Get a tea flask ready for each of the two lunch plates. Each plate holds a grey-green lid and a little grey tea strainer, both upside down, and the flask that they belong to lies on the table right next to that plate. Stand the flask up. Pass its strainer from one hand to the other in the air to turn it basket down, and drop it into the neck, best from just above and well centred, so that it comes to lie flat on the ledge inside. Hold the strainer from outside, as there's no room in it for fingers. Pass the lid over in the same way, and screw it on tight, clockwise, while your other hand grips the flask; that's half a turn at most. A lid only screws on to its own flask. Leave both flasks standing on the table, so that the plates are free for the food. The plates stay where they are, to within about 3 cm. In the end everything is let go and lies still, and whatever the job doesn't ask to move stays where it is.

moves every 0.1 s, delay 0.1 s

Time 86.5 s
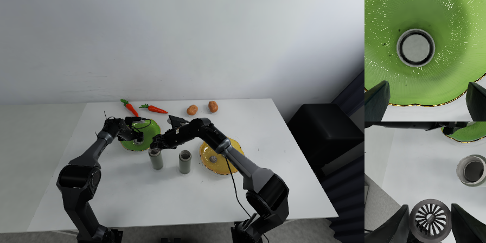C550 R476645334429569509567565536041 L437692376512595529599491488077

R503524506514489483500 L495517519502501508500
R504525507515488482500 L497510512502500505500
R504526507514487482500 L499503508503500503500
R504525507514487482500 L501501507503500501500
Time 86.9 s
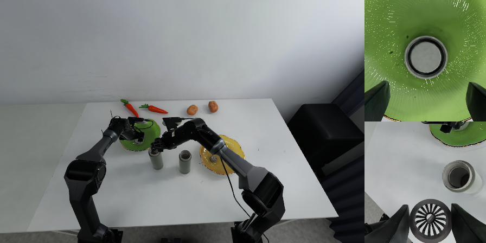C550 R477651336439578514571547553041 L435697379505596528599498487077

R505525507514487481500 L501501506
R505523506513488482500 L501501506
R504518505510491486500 L501501506
R503515505508493488500 L501501506
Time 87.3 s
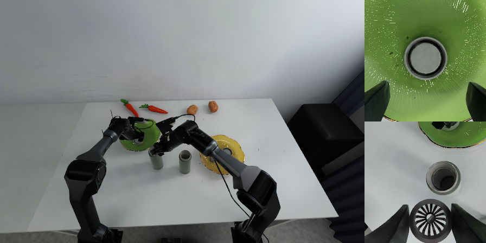C550 R479658337451585519569525568041 L436697379505596529599499488077

R503514504507493489500 L501501506
R503514505506493489500 L501501506
R503514504506493490500 L501501506
R503514504506494490500 L501501504
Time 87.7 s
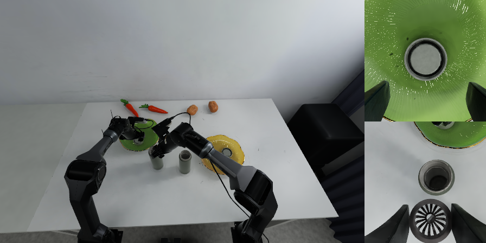C550 R479661338458588523566512574041 L436697380505595529599499488077

R503514504506494490500 L501501503
R503513503504495492500
R502510503502496494500
R502508501500498496500
